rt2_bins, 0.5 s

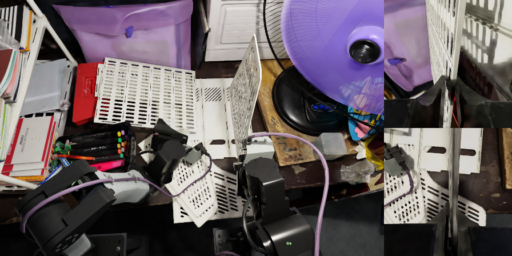R 174 -204 156, 75 4 -66, 6 -100 0, 3. L 350 15 70, 91 -15 -40, -36 21 -91, 13. Camera 29 -64 821, 37 -2 -93, -5 -100 0

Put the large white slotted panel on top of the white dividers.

0 134 128 127 121 124 134 255 129 129 173 106 108 134 255
